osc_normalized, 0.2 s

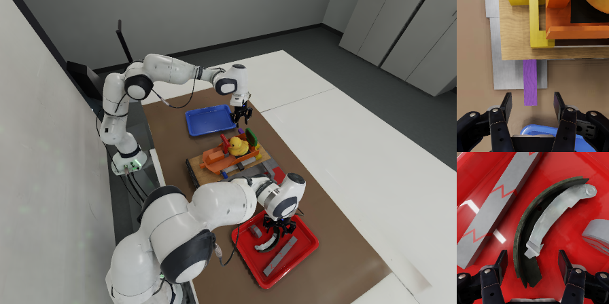R 545 -408 20, -23 -26 -94, -75 66 0, 66. L 674 190 147, 1 -19 -98, -100 0 -1, 57. Camera 245 -528 951, 26 55 -79, 90 -43 0

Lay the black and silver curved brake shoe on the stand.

[0.000, 0.000, 0.000, 0.000, 0.000, 0.000, -0.52, 0.001, 0.010, -0.047, 0.002, 0.005, 0.001, -0.33]
